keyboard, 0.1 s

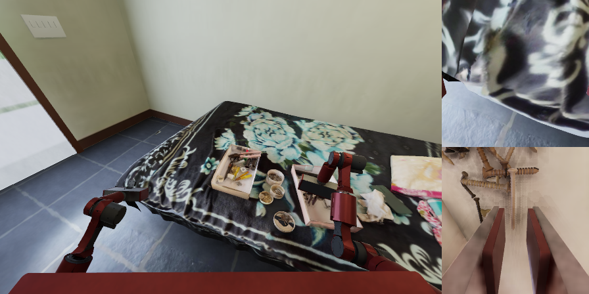R 468 691 444, 5 100 -2, 87 -5 -48, 14. L -421 649 486, -2 67 74, 100 3 -1, 92. Base. Camera 720, 0 61 79, 100 0 0

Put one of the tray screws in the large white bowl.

R> f4 x1
